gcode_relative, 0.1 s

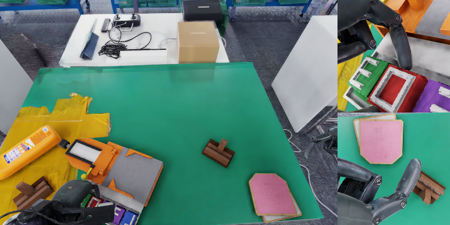R 291 -343 354, -47 53 -70, 88 31 -35, 62, tips 90 120 71, 58 148 148, 33 95 74, 11 104 76, -11 113 68. L 292 214 51, -7 -20 -98, -92 39 -1, 40, tips 51 -124 96, 3 -140 150, -10 -96 73, -31 -98 75, -50 -97 68. Camera 153 -23 734, 59 -2 -81, -2 -100 1

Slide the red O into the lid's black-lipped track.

T1 G91 G1 X0.0 Y0.0 Z0.0 A0.0 B0.0 C0.0 S61.3
T2 G91 G1 X6.9 Y-0.1 Z20.1 A0.1 B0.4 C-0.1 S0.0
